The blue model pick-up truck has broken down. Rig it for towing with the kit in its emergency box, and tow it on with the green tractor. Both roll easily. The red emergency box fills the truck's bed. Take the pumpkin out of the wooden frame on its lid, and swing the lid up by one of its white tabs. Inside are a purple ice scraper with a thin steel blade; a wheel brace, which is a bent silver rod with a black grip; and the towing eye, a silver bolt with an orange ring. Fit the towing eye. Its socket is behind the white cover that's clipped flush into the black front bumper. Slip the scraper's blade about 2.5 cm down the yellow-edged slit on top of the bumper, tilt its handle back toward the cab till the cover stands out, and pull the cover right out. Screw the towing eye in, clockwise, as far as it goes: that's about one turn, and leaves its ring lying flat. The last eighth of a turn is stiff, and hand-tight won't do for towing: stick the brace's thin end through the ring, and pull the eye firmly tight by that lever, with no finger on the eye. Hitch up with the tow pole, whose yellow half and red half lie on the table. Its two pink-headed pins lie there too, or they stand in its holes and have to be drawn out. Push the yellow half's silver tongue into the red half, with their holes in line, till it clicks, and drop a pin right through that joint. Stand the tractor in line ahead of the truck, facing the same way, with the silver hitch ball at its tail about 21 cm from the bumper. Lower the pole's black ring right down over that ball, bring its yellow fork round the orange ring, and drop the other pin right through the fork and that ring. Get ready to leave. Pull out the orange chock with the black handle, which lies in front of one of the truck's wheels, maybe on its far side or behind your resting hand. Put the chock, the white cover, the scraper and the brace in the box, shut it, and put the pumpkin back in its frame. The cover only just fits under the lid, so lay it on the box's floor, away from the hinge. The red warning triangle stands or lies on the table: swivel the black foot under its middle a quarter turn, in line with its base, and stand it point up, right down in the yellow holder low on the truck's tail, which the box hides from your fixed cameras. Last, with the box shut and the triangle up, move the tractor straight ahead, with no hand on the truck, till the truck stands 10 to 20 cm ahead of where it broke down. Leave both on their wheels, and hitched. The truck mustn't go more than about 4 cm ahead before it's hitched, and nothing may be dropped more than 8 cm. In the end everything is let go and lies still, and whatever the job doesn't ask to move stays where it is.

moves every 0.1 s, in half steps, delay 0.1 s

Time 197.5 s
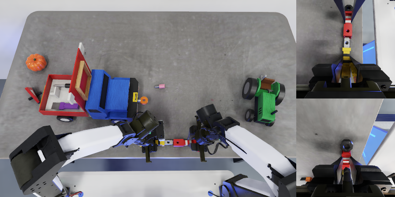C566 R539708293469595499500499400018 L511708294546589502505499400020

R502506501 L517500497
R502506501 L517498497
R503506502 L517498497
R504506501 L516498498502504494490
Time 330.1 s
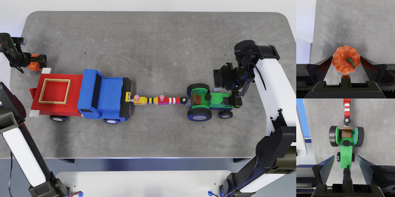C566 R569678331485599500504500600071 L373704387503588548600499495088

L499496502503500499470
L499498502503500499470
L500498500503500499479
L501498498500500500481
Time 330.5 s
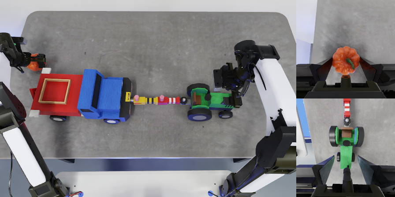C566 R569678331485599500504500600071 L373704387503587549600499495078

L501498498500500500481
L501498498500500500481
L500462500
L500428500
L499440502
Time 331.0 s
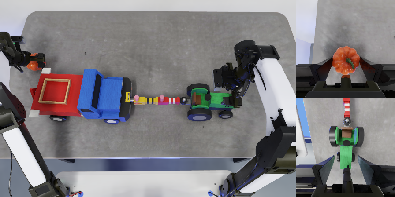C566 R569678331485599500504500600071 L373700387503587549600499495078

L499476497
L501504496
L501506498
L500504500
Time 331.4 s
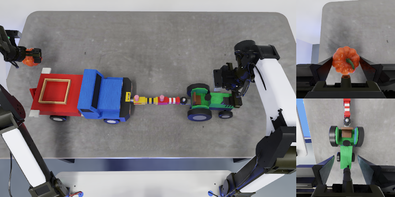C566 R569678331485599500504500600071 L373694387503587549600500495078

hold
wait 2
L513462494504494491490
L525420488508488484490
L535396468509492487490
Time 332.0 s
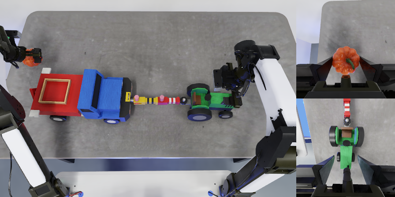C566 R569678331485599500504500600071 L374691387505587550600496497078

L541398453505498492490
L546420437501504498490
L553432430501508503490
L551446433501508506490
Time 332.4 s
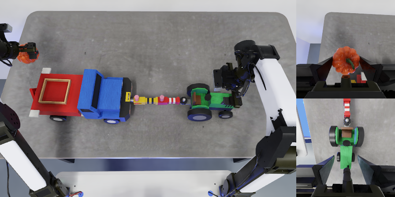C566 R569678331485599500504500600071 L382673377507585553600492498078

L546458441502506508490
L538470449501504510490
L540474450501502510490
L542476446501502510490
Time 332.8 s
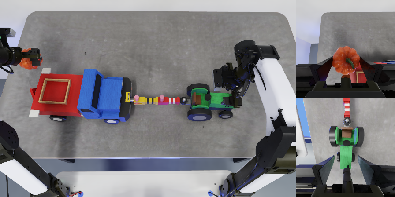C566 R569678331485599500504500600071 L391666365506585552600496495078

L541478448502500508490
L541484448500500507490
L543490445
L543494445499498504490
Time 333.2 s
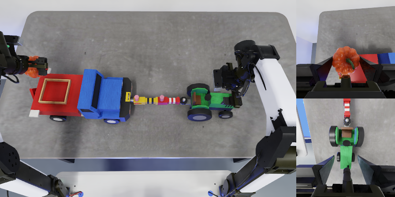C566 R569678331485599500504500600071 L400663354504586551600500493078

L542504446499496502490
L542512446497496501490
L536514452496498499490
L523524469
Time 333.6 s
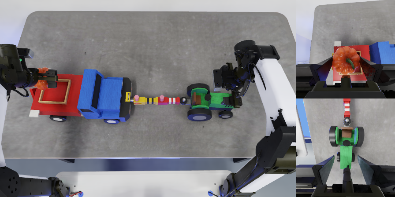C566 R569678331485599500504500600071 L409665343504587549600500494078

L511536483
L503538495
L499532502
L498514503
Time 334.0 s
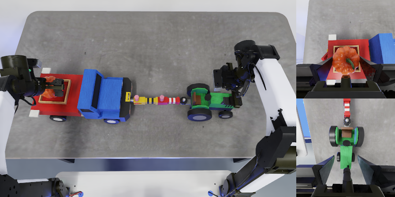C566 R569678331485599500504500600071 L412673340504588547600498494078

L498498503
L498492503503498502514
L499494502502498501511
L499496502502500501508
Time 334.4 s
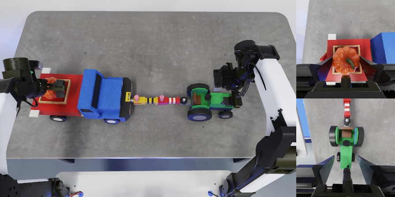C566 R569678331485599500504500600071 L412675340504588548600499494083

hold
hold
hold
L499472483
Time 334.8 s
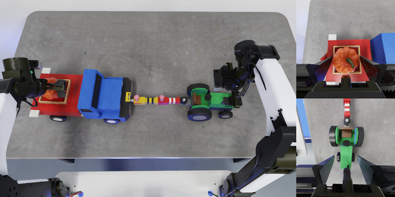C566 R569678331485599500504500600071 L412674340503587549600499494088

L498444467
L497428457
L499432454
L502464468
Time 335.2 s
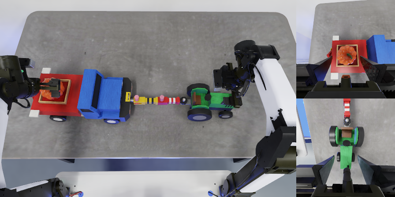C566 R569678331485599500504500600071 L411663335502586550600500495088

L503492485
L503506495
L502502497
hold
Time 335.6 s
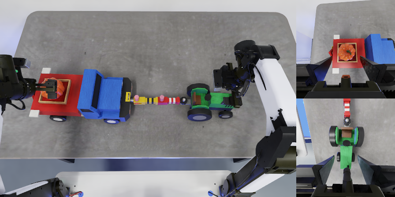C566 R569678331485599500504500600071 L411660332502587549600500495088

hold
hold
hold
hold
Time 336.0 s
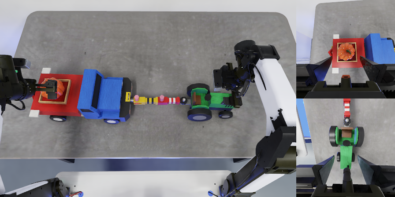C566 R569678331485599500504500600071 L411660332503587549600500494088

R499524502
R496546502
R494554506
R495552508
R493548507502502501495
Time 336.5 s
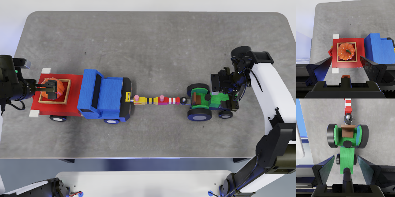C566 R568685331485599500504501600071 L411660332503587549600500494088

R493546507502502501495
R494528506
R497512505
R498502503502500501470
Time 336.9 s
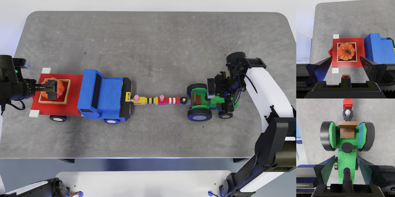C566 R568692331485599500505501600067 L411660332503587549600500494088

R497502501500500500470
R497502501500500500483
R497502501500500500491
R497502501500500500491
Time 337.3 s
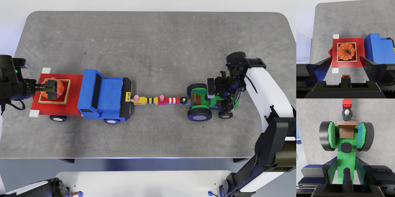C566 R568692331485599501505500600046 L411660332503587549600500494088

R497502501500500500491
R502502501
R504502501
R513502499
R520502499
R530502498
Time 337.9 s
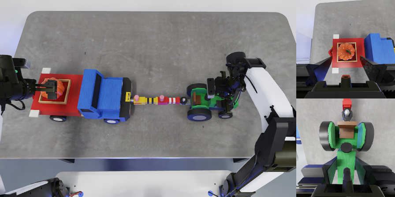C566 R568692331485599501505500600046 L411660332503587549600500494088

R534502499
R540502497
R547502497
R552502498
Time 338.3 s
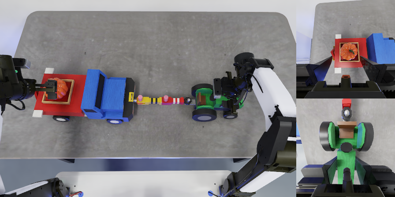C566 R573692331484599501506500600046 L411660332503587549600500494088

R553502499
R556502498
R556502498
R557502497
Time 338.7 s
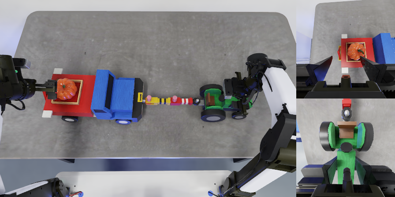C566 R582692331484599501505500600046 L411660332503587549600500494088

R559502498
R559502498
R559502498
R556502498
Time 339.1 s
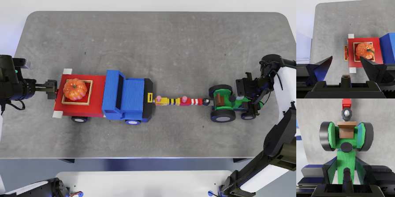C566 R592692330483599501505500600046 L411660332503587549600500494088

R555502500
R550502500
R546502499
R533502500
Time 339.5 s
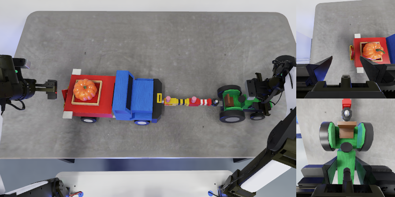C566 R601692330483599501505500600046 L411660332503587549600500494088

R528502501
R526502500
R526502500
R521502502
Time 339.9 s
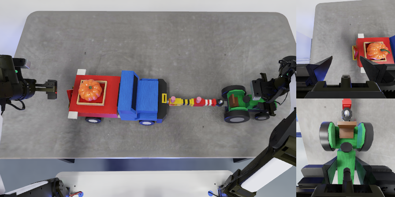C566 R605692330483599501505500600046 L411660332503587549600500494088

R519502500
R521502502
R521502502
R521502502
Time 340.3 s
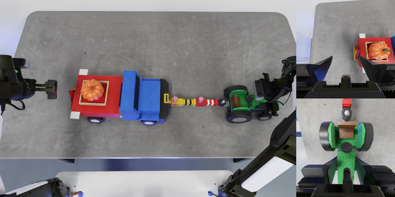C566 R607692330483599501505500600046 L411660332503587549600500494088

R518502502
R513502502
R511502502
R508502503
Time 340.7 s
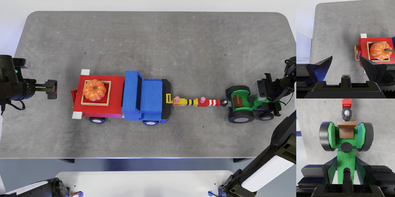C566 R609692330483599501505500600046 L411660332503587549600500494088

R509502501
R509502501
R508502503
R508502503
R506502502
R504502501
R504502501
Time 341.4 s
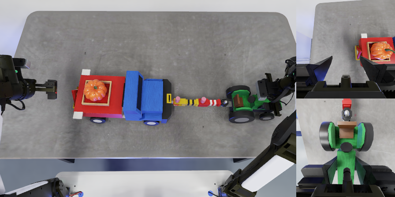C566 R609692330483599501505500600046 L411660332503587549600500494088

R503502502
R503502502
R504502501
R504502501
R504502501
R503502502
R503502502
R504502501
R504502501499500497527
R504502501499500497527
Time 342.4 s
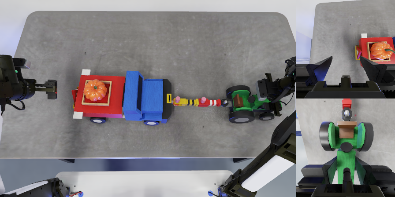C566 R610692330485599501505500600050 L411660332503587549600500494088

R492498497499500504518
R487494491497500508500
R487494494497500508500
R491496496
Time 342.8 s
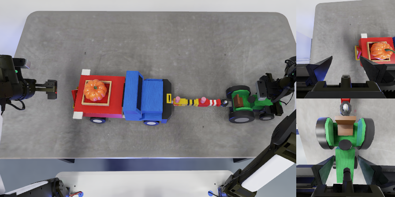C566 R611693330486599501505500600072 L411660332503587549600500494088

R496498499
R501472498
R506448499
R507432497
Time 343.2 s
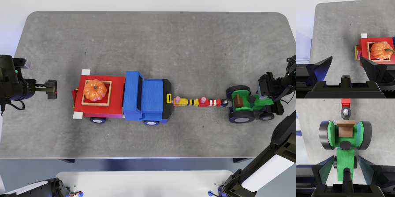C566 R610691330485599500505500600072 L411660332503587549600500494088

R506428494500498500500
R502422494503498499508
R500416493506498499508
R497446493
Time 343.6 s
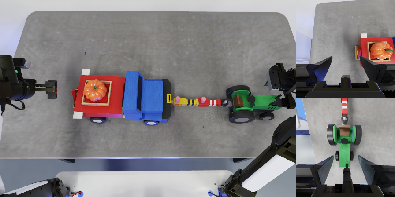C566 R612677331486599502505498600076 L411660332503587549600500494088

R497480493
hold
hold
hold
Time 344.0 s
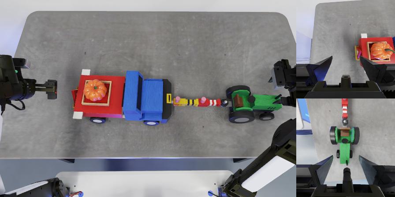C566 R612670330486599504505496600080 L411660332503587549600500494088

hold
hold
hold
hold
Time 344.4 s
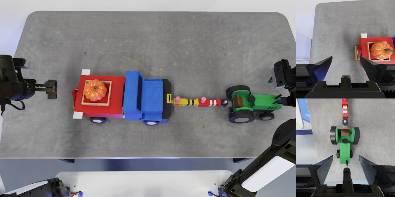C566 R612670330486599504504496600080 L411660332503587549600500494088

hold
hold
hold
hold
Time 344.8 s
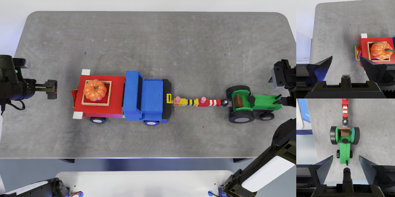C566 R612670330486599504504496600080 L411660332503587549600500494088

hold
hold
hold
hold
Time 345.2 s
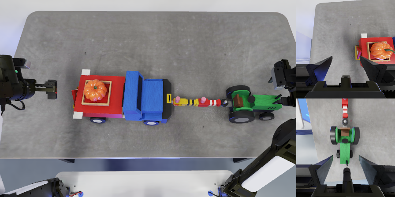C566 R612670330486599504504497600080 L411660332503587549600500494088

done
